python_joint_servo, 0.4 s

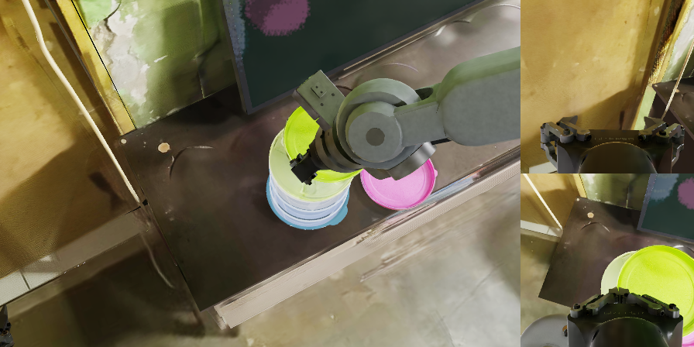R joints 55 38 -108 127 141 -25 45, 404 -179 251, 32 10 -94, 30 -95 0, 2. L joints 116 -43 -60 -125 -50 33 5, 419 346 228, 78 -21 -58, -26 -97 0, 102. Camera 108 32 1093, 34 -17 -92, -44 -90 0
right.servo_j([0.953, 0.664, -1.877, 2.213, 2.469, -0.429, 0.791])
right.gripper.move(0.002)
left.servo_j([2.021, -0.748, -1.044, -2.190, -0.877, 0.579, 0.080])
left.gripper.move(0.102)

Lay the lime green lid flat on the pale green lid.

right.servo_j([0.903, 0.727, -1.860, 2.221, 2.459, -0.369, 0.794])
right.gripper.move(0.000)
